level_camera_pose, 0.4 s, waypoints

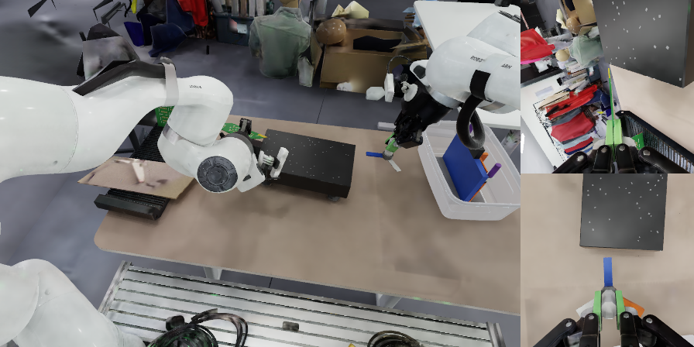R 334 582 600, -34 94 6, 17 0 98, 19. L -40 617 660, 10 53 84, -21 84 -51, 3. Camera 798, 0 76 65, 100 0 0
R583646400466594506517500598019 L490654415510553584479584449003

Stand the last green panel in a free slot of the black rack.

R583646400466594506517500599000 L457651430474572565474559424000
